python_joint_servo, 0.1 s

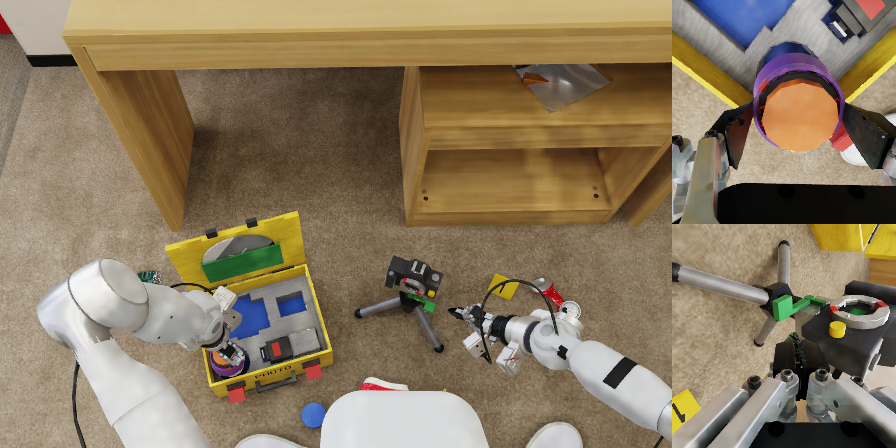R joints -11 24 -59 94 -39 12 -4, 473 -201 227, 49 56 -67, 35 58 74, 0. L joints 134 55 -41 -93 -115 18 -1, 386 332 172, -1 -1 -100, -55 -83 1, 71. Camera -8 50 1581, 47 1 -88, 0 -100 -1
right.servo_j([-0.185, 0.414, -1.036, 1.643, -0.688, 0.206, -0.064])
right.gripper.move(0.000)
left.servo_j([2.335, 0.957, -0.707, -1.619, -2.009, 0.309, -0.016])
left.gripper.move(0.071)

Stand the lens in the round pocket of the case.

left.servo_j([2.334, 0.960, -0.711, -1.613, -2.007, 0.307, -0.017])
left.gripper.move(0.049)
